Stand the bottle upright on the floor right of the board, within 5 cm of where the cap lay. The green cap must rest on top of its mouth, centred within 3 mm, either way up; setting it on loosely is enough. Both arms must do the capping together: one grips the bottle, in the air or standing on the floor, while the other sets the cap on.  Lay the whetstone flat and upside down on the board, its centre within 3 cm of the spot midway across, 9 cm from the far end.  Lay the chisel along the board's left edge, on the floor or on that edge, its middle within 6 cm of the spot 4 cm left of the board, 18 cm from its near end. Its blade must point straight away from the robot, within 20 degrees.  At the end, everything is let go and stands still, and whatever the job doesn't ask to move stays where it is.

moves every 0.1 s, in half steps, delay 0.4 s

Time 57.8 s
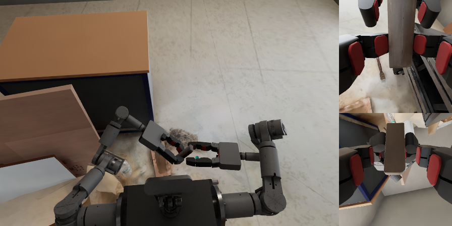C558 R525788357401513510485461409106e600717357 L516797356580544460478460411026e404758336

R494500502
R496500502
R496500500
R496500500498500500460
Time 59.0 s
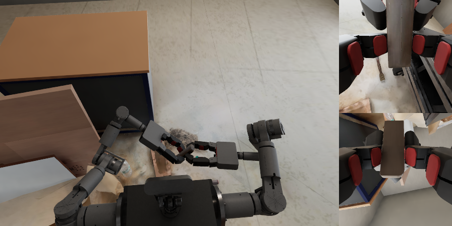C558 R522787357401512510486461409034e598716357 L517796356581544460478460411026e404758336

hold
hold
hold
hold
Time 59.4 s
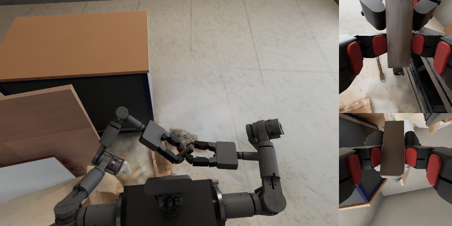C558 R521787357401512510486461409033e597716357 L516797356581544461479460411026e404759336

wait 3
L498498502502500500540
L498498502502500500540
L496500502500500500540
R500500500502500498483 L496500504498500500540e481488509
R500498500502500498486 L496498502498500500540e477486508
R500500500502500500486 L498496504498498502520
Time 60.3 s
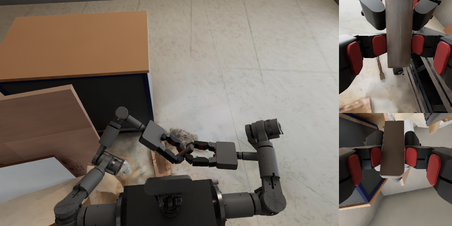C558 R521788357401512510486460409031e596717357 L516797356580545461478461411044e403758336

R500500500502500500487 L496498504498498502515
L496498504498498500505
hold
L498500502e483488507
